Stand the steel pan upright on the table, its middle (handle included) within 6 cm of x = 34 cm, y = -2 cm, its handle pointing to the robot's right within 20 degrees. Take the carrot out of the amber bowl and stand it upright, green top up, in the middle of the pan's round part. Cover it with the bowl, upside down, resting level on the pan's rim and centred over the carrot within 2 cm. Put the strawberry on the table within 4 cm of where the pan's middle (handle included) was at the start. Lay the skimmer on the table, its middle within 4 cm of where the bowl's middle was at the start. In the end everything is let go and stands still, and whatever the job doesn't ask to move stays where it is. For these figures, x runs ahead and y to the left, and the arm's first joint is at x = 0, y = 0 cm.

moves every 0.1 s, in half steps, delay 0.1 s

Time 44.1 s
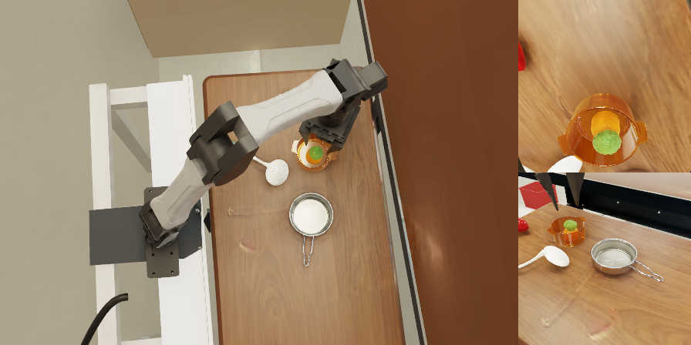C577 R531805334497600497591501458045

R502492501
R502492501
R502492501
R502492501
R502492501
R502492501
R502492501
R502494501
R502494501
R500494500
R500494500
R500494500
R500494500
R500494500
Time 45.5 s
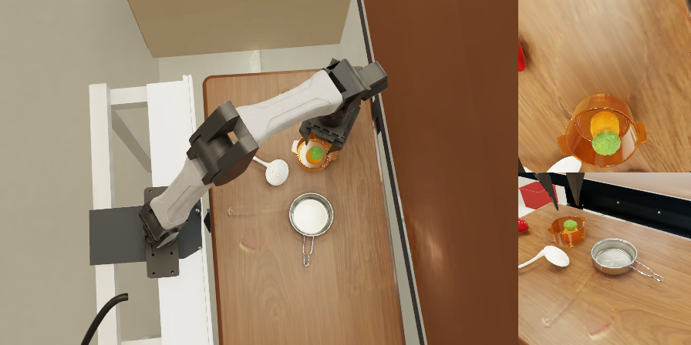C577 R532805334498600497591501458045

hold
hold
hold
hold
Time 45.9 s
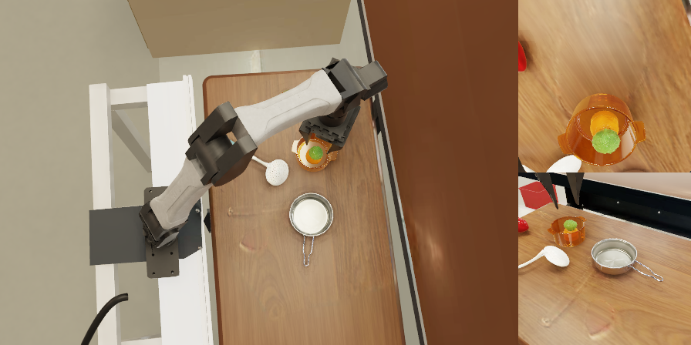C577 R532804334499600498591500458045

R494528498
R491556496
R488570496
R489572495498500506500
R497554500
